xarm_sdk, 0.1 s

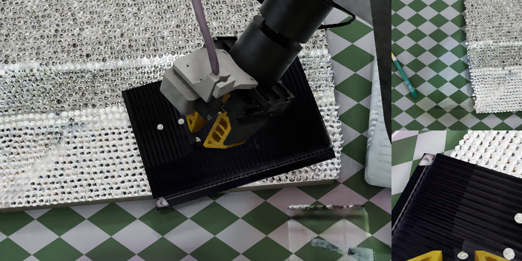R 281 4 47, -49 53 -69, 77 64 -5, 18. L 267 279 318, 46 2 -89, 2 -100 -1, 94. Camera 8 5 718, 38 1 -93, 0 -100 -1
right.set_servo_cartesian([280.8, 4.3, 46.9, -175.5, -45.9, 126.7])
right.set_gripper_position(162)
left.set_servo_cartesian([266.6, 278.5, 318.0, -179.5, -27.2, 1.1])
left.set_gripper_position(850)

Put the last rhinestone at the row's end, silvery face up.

right.set_servo_cartesian([283.3, 1.6, 54.2, -177.8, -44.1, 129.4])
right.set_gripper_position(158)
left.set_servo_cartesian([266.6, 278.5, 318.1, -179.5, -27.3, 1.1])
